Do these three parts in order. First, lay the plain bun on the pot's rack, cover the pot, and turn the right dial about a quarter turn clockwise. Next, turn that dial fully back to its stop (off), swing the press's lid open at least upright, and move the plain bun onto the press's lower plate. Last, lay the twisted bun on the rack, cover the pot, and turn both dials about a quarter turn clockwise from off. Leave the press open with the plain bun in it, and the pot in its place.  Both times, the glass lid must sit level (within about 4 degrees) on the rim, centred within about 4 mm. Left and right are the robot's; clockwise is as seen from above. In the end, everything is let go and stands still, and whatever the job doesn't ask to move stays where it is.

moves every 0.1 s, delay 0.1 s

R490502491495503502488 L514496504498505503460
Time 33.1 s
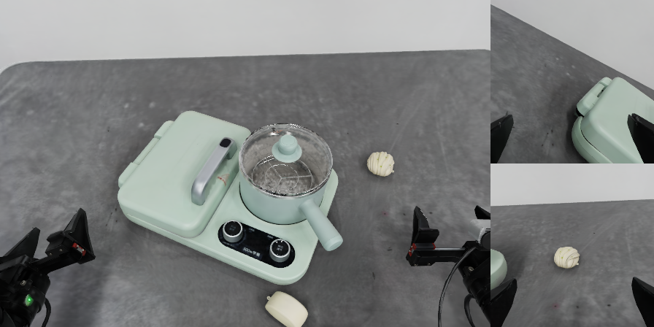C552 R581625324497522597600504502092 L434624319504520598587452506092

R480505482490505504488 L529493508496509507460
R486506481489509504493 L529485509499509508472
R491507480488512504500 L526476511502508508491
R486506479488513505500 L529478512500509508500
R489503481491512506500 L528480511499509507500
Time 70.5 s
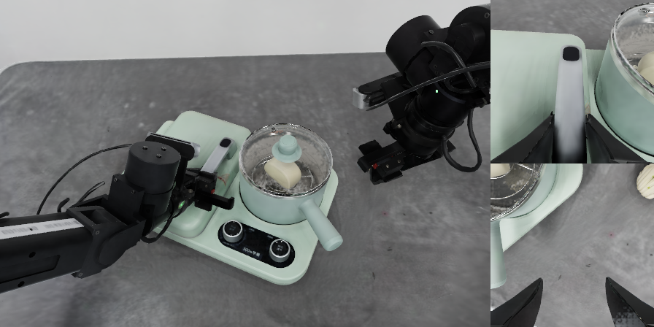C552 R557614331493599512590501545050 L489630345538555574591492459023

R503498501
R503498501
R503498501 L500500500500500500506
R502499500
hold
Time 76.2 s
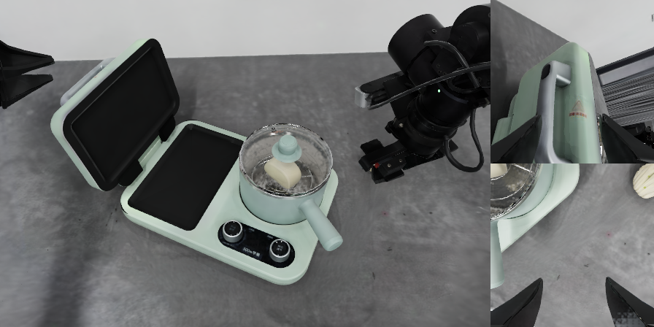C552 R558614331494599513590500544050 L429592369580533550550418474046

L534487485506507514500
L534488486505505512500
L534490488504503510500
L520495494502501506500
L521494494503501506500
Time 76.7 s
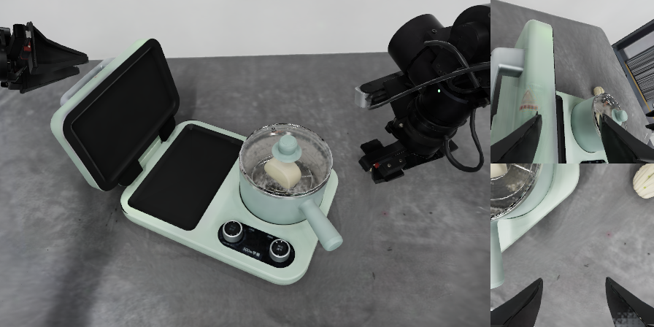C552 R558614331494599513590500544050 L446586363577544545562431461046

L527494491503502507500
L535490489504503509500
L521493493503502505500
L520497494502501506500
L527499491503502508500
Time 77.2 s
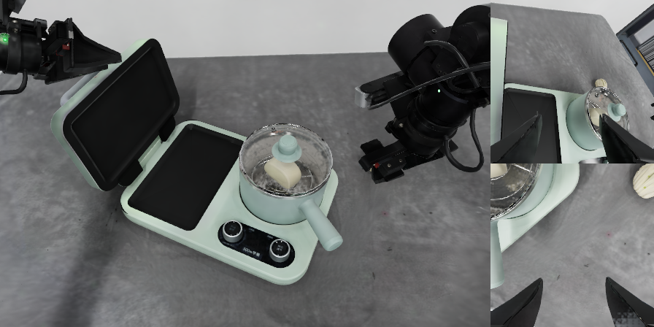C552 R558614331494599513590500544050 L457584360573551545568441456046

L536495488504503509500
L521496493503501506500
L520501494503501506500
L527503492504502508500
L536503489505503509500
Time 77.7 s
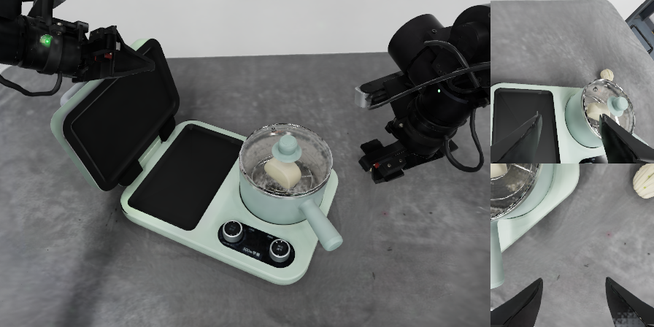C552 R558614331494599513590500544050 L472584356569558543572454448046

L521501494503501506500
L519505495503500506500
L525508493504501508500
L533510490505503509500
L519505495504501505500
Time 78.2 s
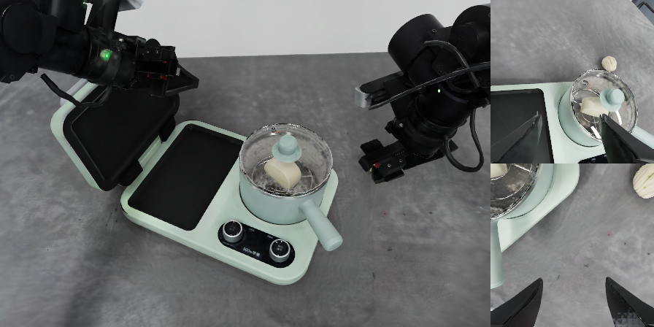C552 R558614331494599513590500544050 L486587351563565543574467441046

L518508496503500505500
L524512494504501507500
L532516490504503509500
L519511496503501506500
L518511497503501506500
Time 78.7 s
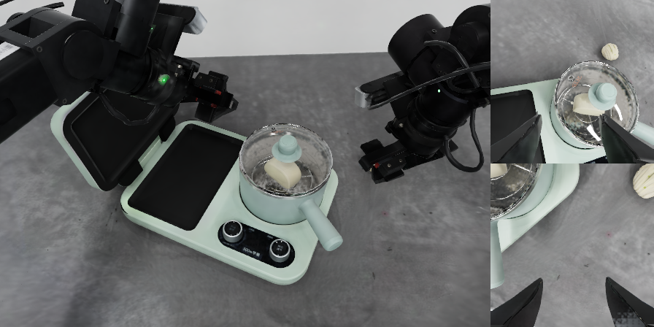C552 R558614331494599513590500544050 L498593347557570543574479436046

L524513495505501507500
L530515492505503508500
L520510495503501505500
L514507498503500504500
L514505499503500504500
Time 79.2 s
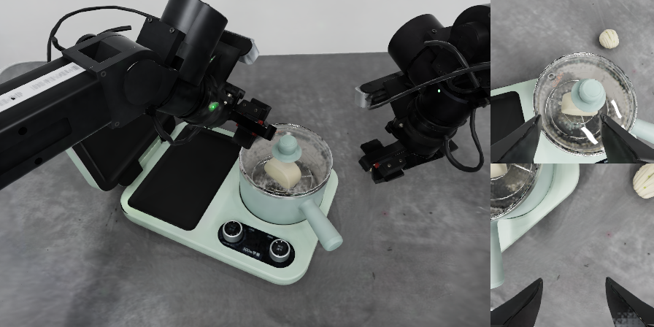C552 R558614331494599513590500544050 L508599345550574544573491432046

L516505498503501503500
L512505498503500503500
L510503499502500502500
L508502499502500501500
L507502500502500501500
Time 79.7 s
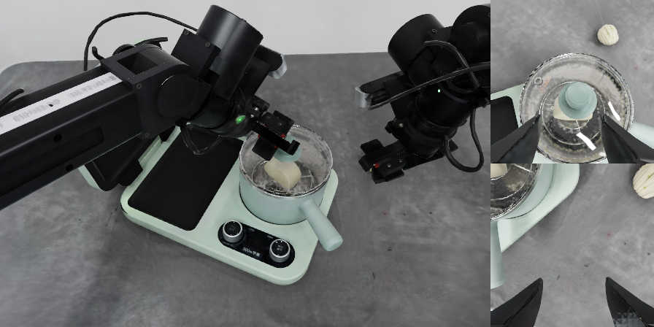C552 R558614331494599513590500544050 L514602343547576545572497430046

L507502500
L507503499501500502500
L507502499
L504501500
hold
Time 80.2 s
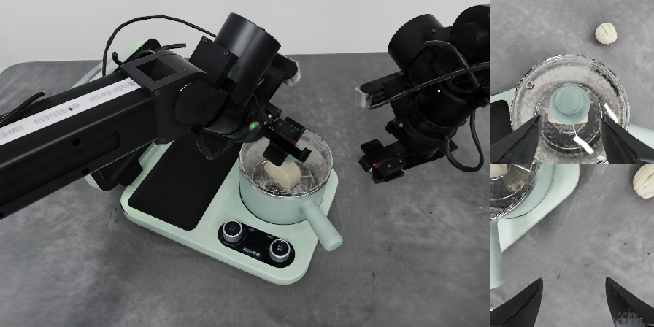C552 R558614331494599513590500544050 L517604343546576546571500429046

hold
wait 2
L505511506
L510523511
L512529513
L511527513
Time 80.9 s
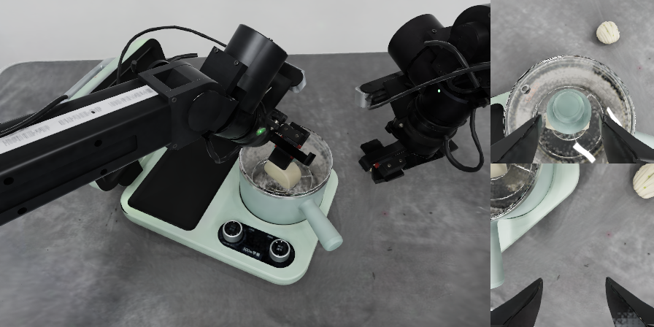C552 R558614331494599513590500544050 L520611346545577546571500430046

L509519511
L507514509
L504507505501500499472
L502503502501500500472
L500501501500500500484
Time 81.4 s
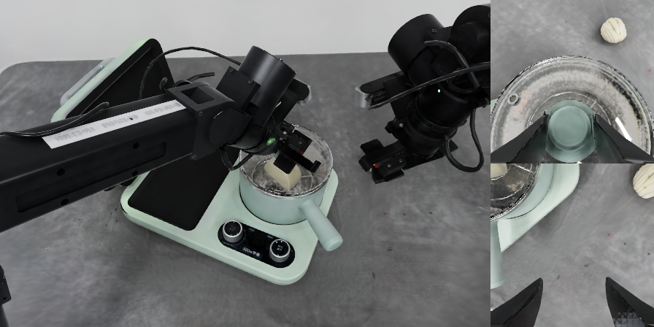C552 R558614331494599513590500544050 L523616349546576547571500430030

L499502500500500501489
L499502500500500501489
L499502500500500501489
L499494500
L499486501
L500471500
L502456501
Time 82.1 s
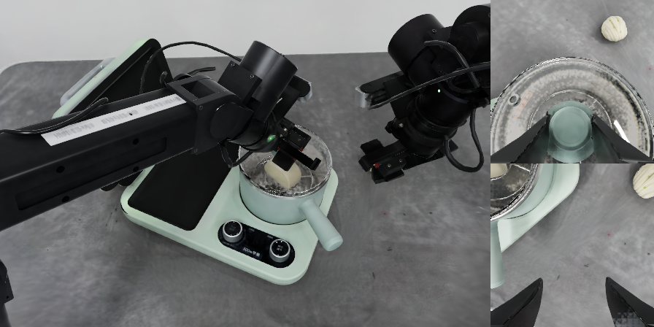C552 R558614331494599513590500544050 L522614349543578545572501430030

L503465501502500497490
L502485499
L501497498
L502494500
L503492501
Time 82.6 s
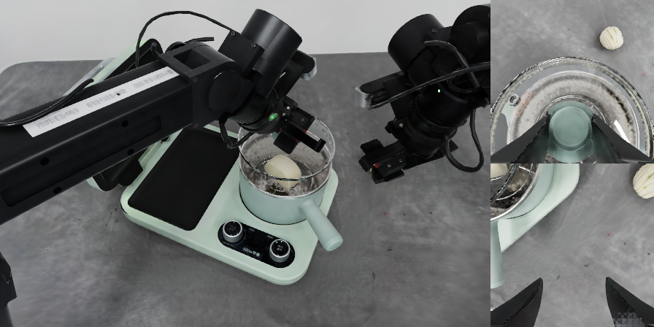C552 R558614331494599513590500544050 L522607349544577546572501430030

L503492501
L503493501
L503493501
L502494500
L501496500
L500498500
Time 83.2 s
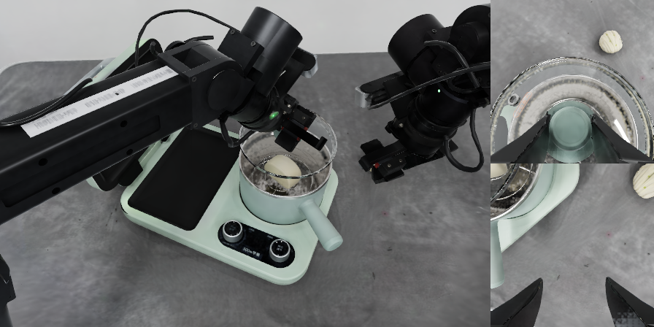C552 R558614331494599513590500544050 L522605349545576547572501430030

hold
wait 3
L488494506500497500490
L476487512500494500490
L468483515499492501490
L476488511500493501490
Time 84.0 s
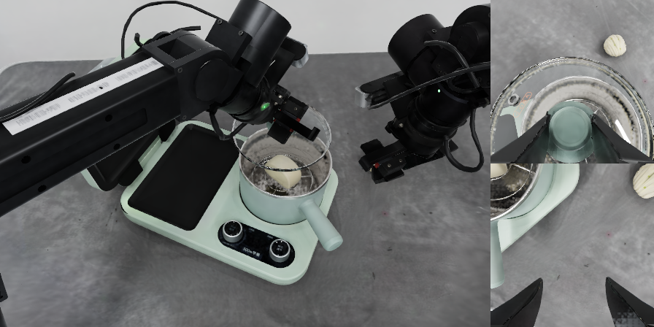C552 R558614331494599513590500544050 L516600353543575549575500434030

R488500506500497500500 L477491509499494501490
R476500512500495500500 L474490510499494501490
R469500515500494500500 L467486515499492501490
R480500510500496500500 L476489511500493501490
R481500510500496500500 L477490510499494501490
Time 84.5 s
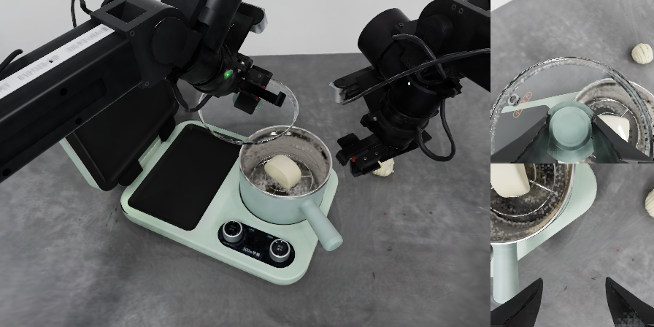C552 R549614335493599512586500550050 L504594359537575555582500443030

R476500513500495500500 L474489510498494501490
R469501514499494500500 L467487515499491501490
R480501508499496499500 L476494510499493502490
R481502508499496499500 L477496509499494502490
R477501512499495499500 L473494511498494501490
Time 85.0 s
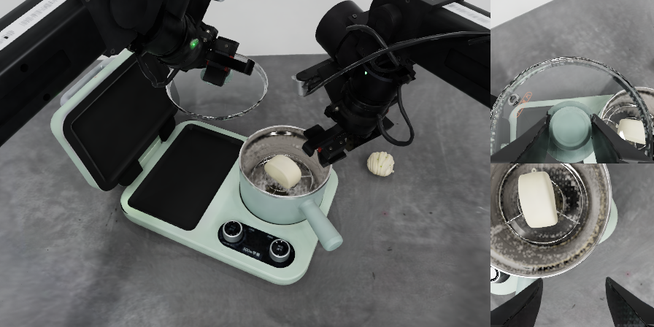C552 R538613341493599512582499557050 L494588363532575558587500451030

R470502514499494500500 L465492516499492501490
R481502508499496500500 L475497512499494502490
R481502508499495500500 L477500510498494502490
R476501511499494499500 L473500512498494501490
R469503513499493499500 L465498516498492501490
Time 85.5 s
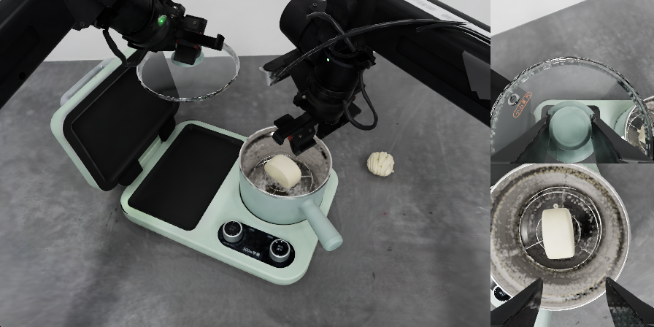C552 R526613347491599512578499563050 L480583369526575561592499461030

R481503507499495499500 L475499512499494502490
R494503501 L477502510498495502490
L473503512498494501490
L463503517498492501490
L474503512499494502490
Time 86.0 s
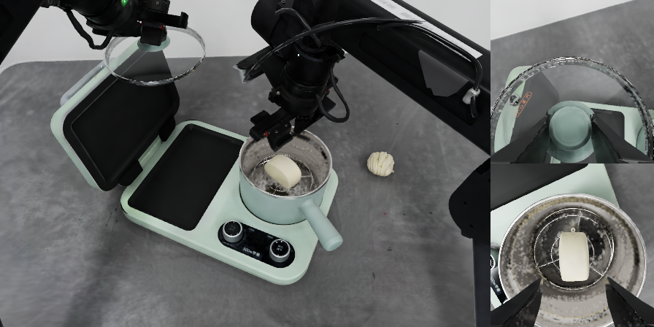C552 R520614348491599511575499566050 L465581376518575564596499474030

L476505510499495502490
L474505512498495501490
L467505516498493501490
L474505512498494502490
L480505508498496501490
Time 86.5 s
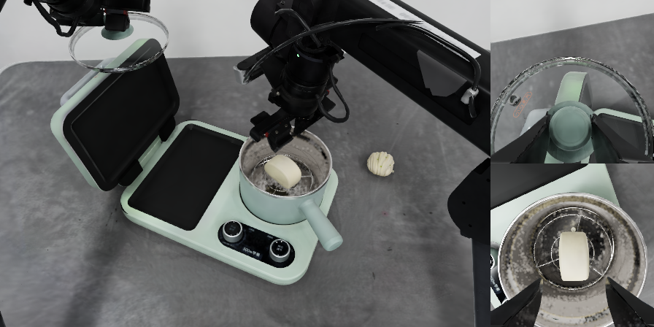C552 R520614348491599511575499567050 L452581382510575565599500484030

L483505507498497501490
L482505507499496501490
L484506506498497501490
L488505506498498501490
L490506505498498501490
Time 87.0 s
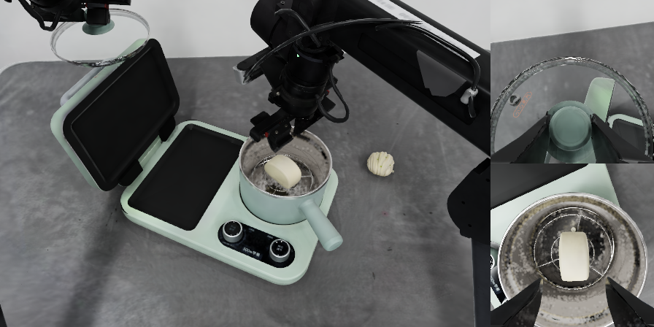C552 R520614348491599511575499567050 L445581385507575566599499489030

L491506503
L492505503499498501490
L492505503
L492505504499498501490
L493505504
